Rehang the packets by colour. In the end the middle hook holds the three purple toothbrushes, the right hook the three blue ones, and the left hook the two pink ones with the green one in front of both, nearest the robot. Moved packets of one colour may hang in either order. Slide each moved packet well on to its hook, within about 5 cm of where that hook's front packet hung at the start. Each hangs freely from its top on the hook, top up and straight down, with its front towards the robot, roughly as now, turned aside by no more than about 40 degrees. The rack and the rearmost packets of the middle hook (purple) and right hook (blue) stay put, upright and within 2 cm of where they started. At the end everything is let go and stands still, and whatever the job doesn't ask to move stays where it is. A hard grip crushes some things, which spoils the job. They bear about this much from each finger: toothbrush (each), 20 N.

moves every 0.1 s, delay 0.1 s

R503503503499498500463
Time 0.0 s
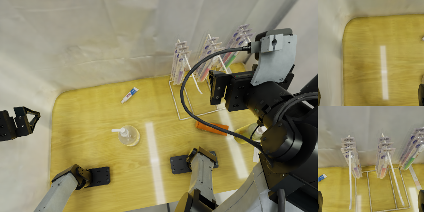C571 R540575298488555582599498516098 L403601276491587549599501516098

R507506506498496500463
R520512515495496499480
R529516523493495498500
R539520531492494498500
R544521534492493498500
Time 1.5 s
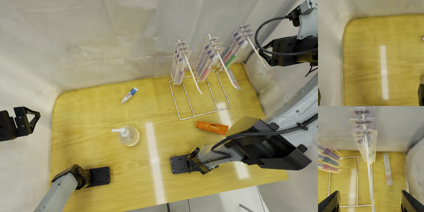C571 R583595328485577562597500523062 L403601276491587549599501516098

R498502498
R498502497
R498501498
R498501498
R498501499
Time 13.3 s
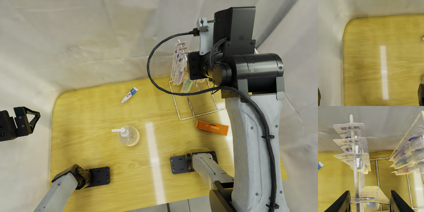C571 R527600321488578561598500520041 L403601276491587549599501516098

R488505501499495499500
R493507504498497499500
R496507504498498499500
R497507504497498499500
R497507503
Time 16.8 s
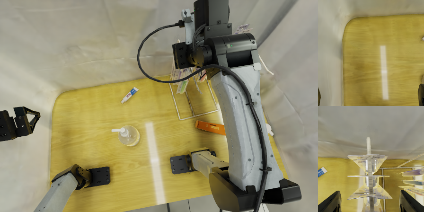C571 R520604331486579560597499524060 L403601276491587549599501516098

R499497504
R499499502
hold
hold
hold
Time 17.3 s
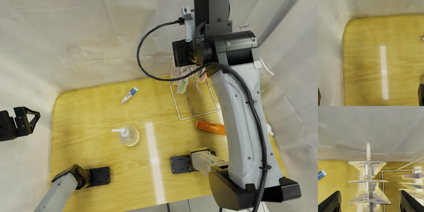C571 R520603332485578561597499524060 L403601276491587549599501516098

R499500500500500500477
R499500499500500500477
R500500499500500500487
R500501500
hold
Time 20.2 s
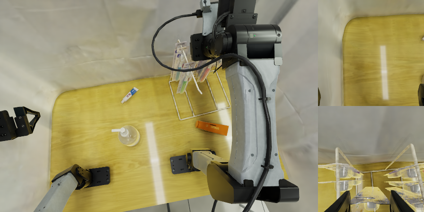C571 R532598334489578562598499519041 L403601276491587549599501516098

R510507452494493501500
R509506437496493502500
R510509425496493502500
R507513421496492503500
R503518424496491503500
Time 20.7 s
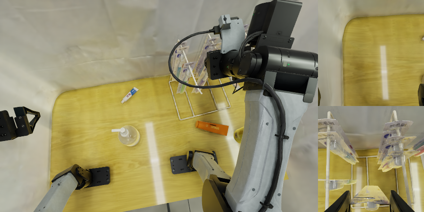C571 R540597316487578561598499522041 L403601276491587549599501516098

R499521427496489504500
R511516449499490502500
R523508469502491500500
R536507493501493502500
R544508508500494504500
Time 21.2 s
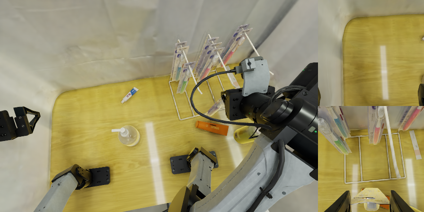C571 R551600294492578562598496518041 L403601276491587549599501516098

R551506518501496503500
R556503520503500501500
R543497530505507500500
R528490540507512499500
R499490548505511501500
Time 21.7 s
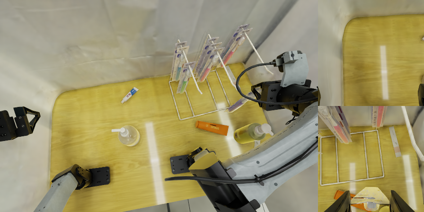C571 R574603302493578562599497514041 L403601276491587549599501516098

R484492549502511503500
R474498540499507504500
R473502530497505504500
R477504519497503504500
R480503514498501503500
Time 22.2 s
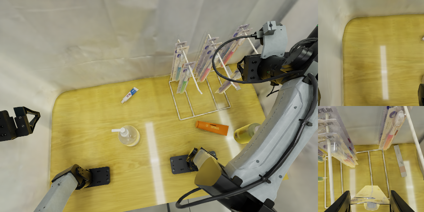C571 R564600319493577563599497515041 L403601276491587549599501516098

R490502507499502503500
R497502503499502502500
R502503501499503502500
R502503501
R502503500
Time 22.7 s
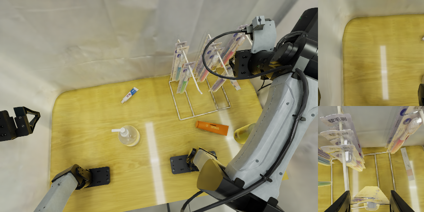C571 R559600322491578562599499515041 L403601276491587549599501516098

R502503500
R502503500
R501503500
R501502500
hold
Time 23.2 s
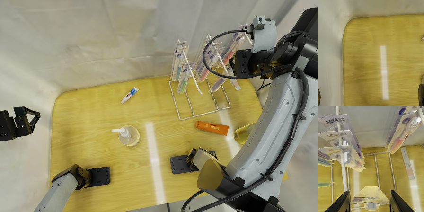C571 R559601322491578562599500514041 L403601276491587549599501516098

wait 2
R494502501499498500500
R488502503499495500500
R481502505499493500500
R476502505499491500500
R477501504500492500500
R481501503500493500500
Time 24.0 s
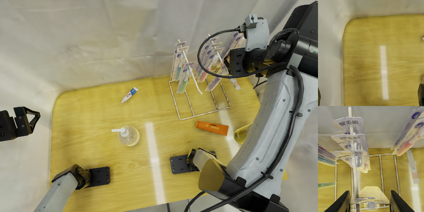C571 R555601324487578561598500520041 L403601276491587549599501516098

R487503503499495500500
R492505503498497499500
R495505503
R497504502
R497502501
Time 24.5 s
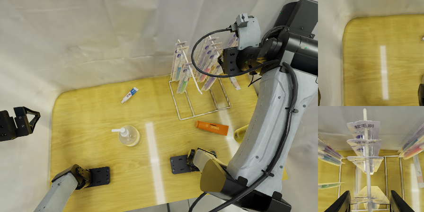C571 R551602325485579559597500525041 L403601276491587549599501516098

R497501500
R497501500
R498501500
hold
hold
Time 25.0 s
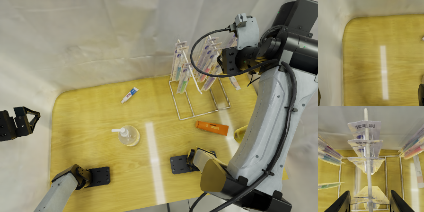C571 R551602325485579559597500525041 L403601276491587549599501516098

hold
R499501500500500500520
R499501500500500500520
R499500499500500500513
hold
hold
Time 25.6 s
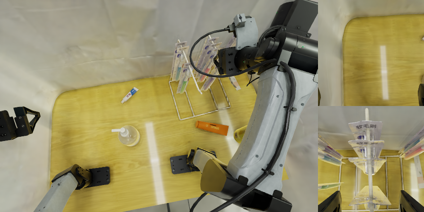C571 R550603326485579559597500525060 L403601276491587549599501516098

hold
R499498507501501500500
R498498514502502500500
R495498524503501500500
R495500531503501500500
R495501529502501500500
R496499523502501500500
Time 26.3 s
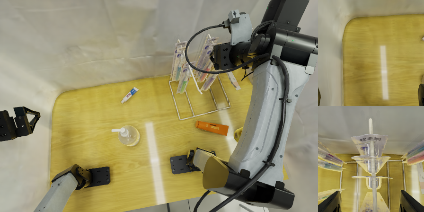C571 R548604331484579559597501526060 L403601276491587549599501516098

R499494515
R501491509
R502492507
R502493506
R501494506
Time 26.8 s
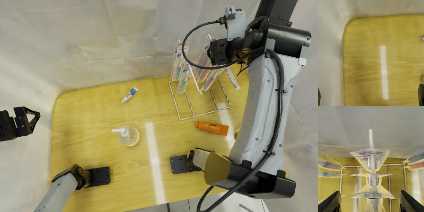C571 R547605334484579559597501525060 L403601276491587549599501516098

R501494505
R501495504
R501497503
R501499502
hold
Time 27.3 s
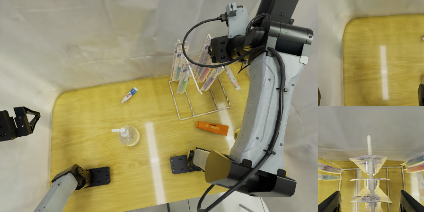C571 R547603336485578561597500525060 L403601276491587549599501516098

hold
hold
hold
R500500500500500500477
R500500500500500500477
R500500500500500500487
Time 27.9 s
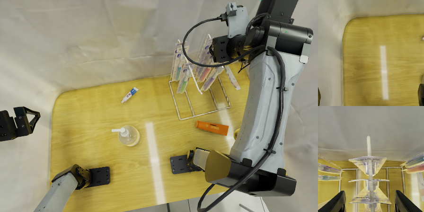C571 R547603336485578561597500525046 L403601276491587549599501516098

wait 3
R500496500501500500507
R500492501502500500500
R500493501
R500495500
hold
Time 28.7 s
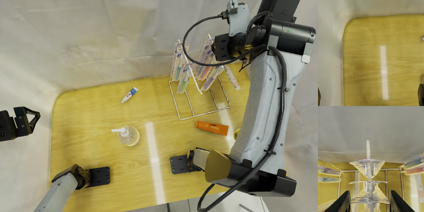C571 R547602336485577562597499525041 L403601276491587549599501516098

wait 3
R505499499500501500500
R511499498500503500500
R515500497500505500500
R518501496499505500500
R517503493498504501500
R515505489496503501500
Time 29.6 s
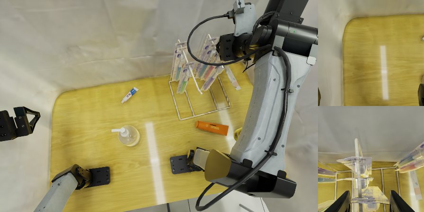C571 R552601336488577563598499520041 L403601276491587549599501516098

R516501491495495503500
R516496494494487504500
R517490490498487503500
R512491481500489502500
R504500457499490503500
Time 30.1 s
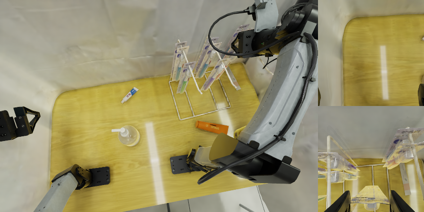C571 R563599335487578561598500521041 L403601276491587549599501516098

R501505444499491503500
R501509431500492503500
R500511426500491503500
R501511432501495503500
R501511440501497504500
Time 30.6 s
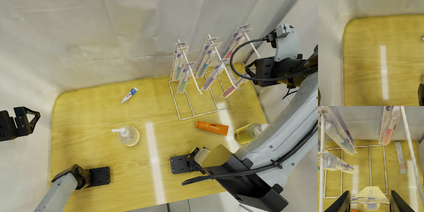C571 R571600313487578561598500521041 L403601276491587549599501516098

R478510454500498504500
R458507465499497504500
R438502474500498503500
R434498478501501502500
R440497490501505502500
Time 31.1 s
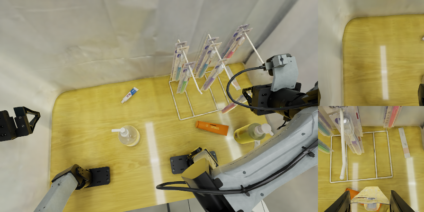C571 R563601297489578562598498520041 L403601276491587549599501516098

R450497502501508503500
R468493531501509504500
R483489554501510504500
R492489569501512503500
R494488573503513502500
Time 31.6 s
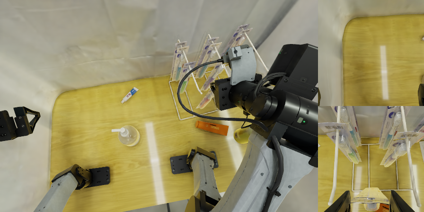C571 R541597304485577563597498526041 L403601276491587549599501516098

R494494561504513501500
R495498549505512500500
R491501533503510499500
R485505524500507499500
R480505515499504499500
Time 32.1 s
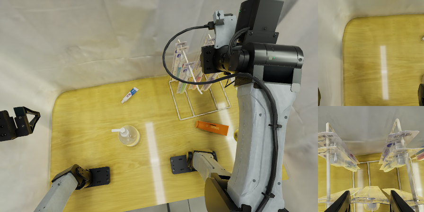C571 R535599325489578562598500518041 L403601276491587549599501516098

R480503509500503499500
R490499505501503499500
R498497503502504499500
R504497503502504499500
R504498503502503499500
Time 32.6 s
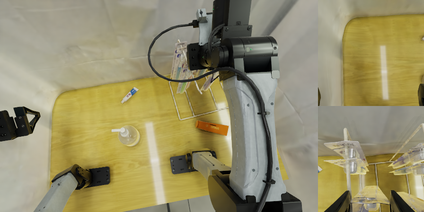C571 R528601328489580560598500518041 L403601276491587549599501516098

R503498503
R502498503
R502498502
R502499501
hold
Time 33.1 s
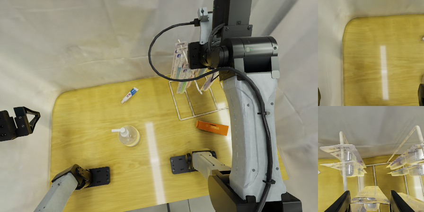C571 R529601328491579561599500516041 L403601276491587549599501516098

hold
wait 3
R495500498500498500500
R489501498500496500500
R484501497500494500500
R480501496500493500500
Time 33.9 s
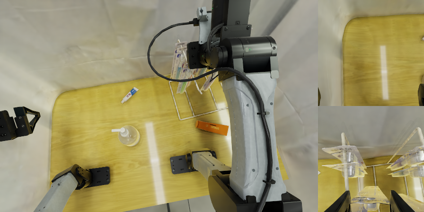C571 R528601329490578561598499517041 L403601276491587549599501516098

R482501496500493500500
R484501496500494500500
R490503498499496500500
R494506501498498500500
R497506501
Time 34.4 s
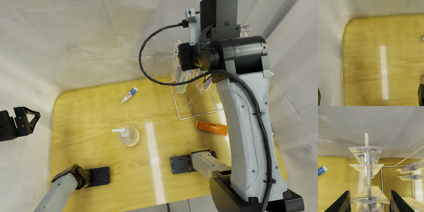C571 R522600328485578561597499524041 L403601276491587549599501516098

R498506501
R498506501
R498506501
R498506501
R498506501
R498506501
R498505501
R498503500
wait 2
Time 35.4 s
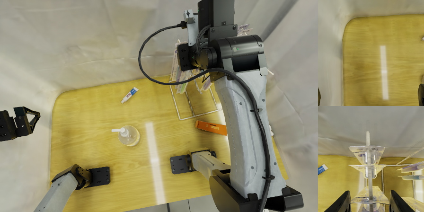C571 R521602328485579559597499525041 L403601276491587549599501516098

hold
hold
R500500500500500500520
R500500500500500500520
R500500500500500500512
hold
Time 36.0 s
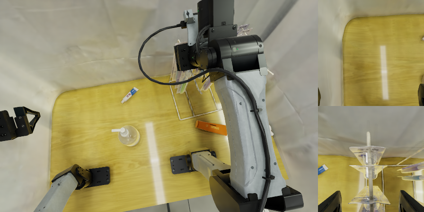C571 R521602328485579559597499525059 L403601276491587549599501516098

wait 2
R498499505
R497499512502500500500
R494499520
R493497525503500501500
R494496523503500501500
R496494518503500501500
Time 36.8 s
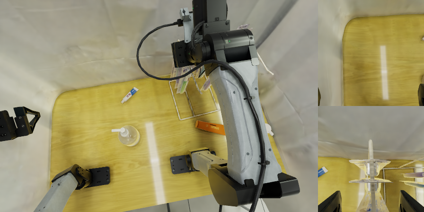C571 R519605333485580558597500526060 L403601276491587549599501516098

R497491511504500500500
R498489506504500500500
R499489504503500500500
R501490504503501500500
R501491503
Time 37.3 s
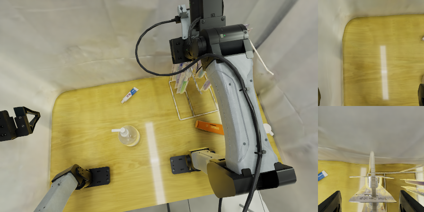C571 R518605336484580558597500526060 L403601276491587549599501516098

R501492503
R501493503
R501495502
hold
hold
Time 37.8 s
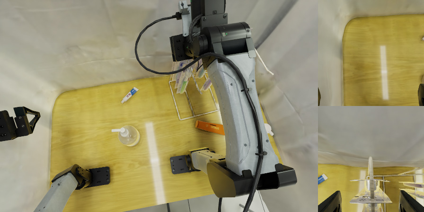C571 R518603337485578560597499525060 L403601276491587549599501516098

hold
R500501500500500500478
R500500500500500500478
R500500500500500500487
hold
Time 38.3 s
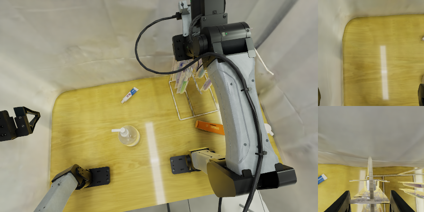C571 R518603337485578560597499525041 L403601276491587549599501516098

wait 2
R500496500501500501507
R500492501502500501500
R500492501
R500494501
R500497500
hold
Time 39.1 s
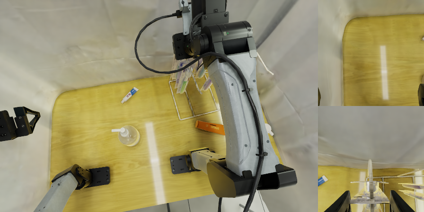C571 R518601337485577562597499525041 L403601276491587549599501516098

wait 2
R506498501500502500500
R511498502500503500500
R515499503500504500500
R518501502500505500500
R517503499498504500500
